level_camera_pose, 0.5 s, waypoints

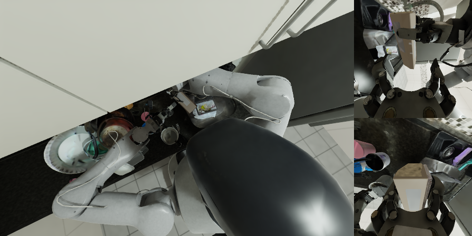R -11 634 334, -10 97 20, 72 -7 69, 78. L -26 613 236, 69 13 72, 23 -97 -4, 96. Camera 886, -1 97 26, 100 1 0
R497659333490597520572493569078 L493653309569513572523403496096

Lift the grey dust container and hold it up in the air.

R495654336488597521570493571037 L499656310568510572519402495095
